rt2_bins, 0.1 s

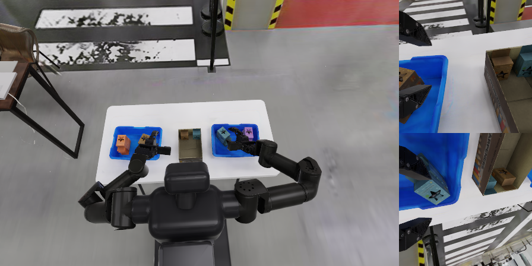R 493 -266 152, 70 43 -57, 68 -16 71, 69. L 490 189 149, 70 -11 -71, -70 13 -71, 69. Camera -140 -38 1397, 46 -3 -89, -5 -100 1

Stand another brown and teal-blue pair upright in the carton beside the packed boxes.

0 128 127 127 135 132 123 85 125 135 127 116 129 137 84
